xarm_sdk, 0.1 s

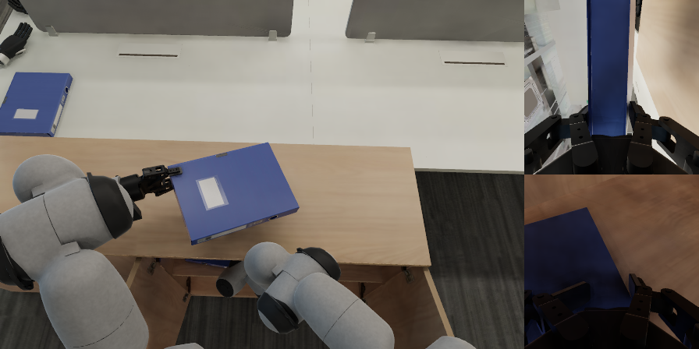R 464 63 40, 60 -33 -72, -50 -86 -2, 49. L 524 298 571, 35 -94 0, 0 0 -100, 40. Camera 51 40 1504, 46 2 -89, 3 -100 0
right.set_servo_cartesian([464.2, 63.3, 39.6, -178.1, -43.6, -31.5])
right.set_gripper_position(491)
left.set_servo_cartesian([524.0, 297.7, 571.0, -90.1, -0.1, -159.6])
left.set_gripper_position(400)

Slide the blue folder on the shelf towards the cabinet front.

right.set_servo_cartesian([460.1, 59.7, 40.3, -178.6, -43.1, -31.5])
right.set_gripper_position(489)
left.set_servo_cartesian([524.2, 297.6, 571.0, -90.2, -0.1, -159.6])
left.set_gripper_position(1)
